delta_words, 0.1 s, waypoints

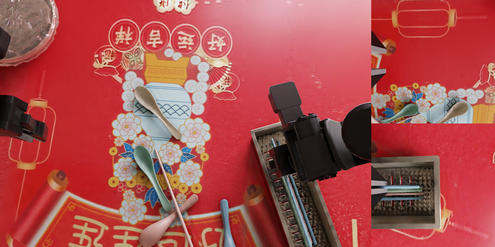R 199 805 153, -1 100 5, 96 0 26, 4. L -272 689 188, 25 97 -2, 96 -25 -7, 21. Camera 851, 0 96 29, 100 0 0

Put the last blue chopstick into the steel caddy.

R down 15 near 2 tipaway 0 close 4 L right 0 ccw 1 open 1
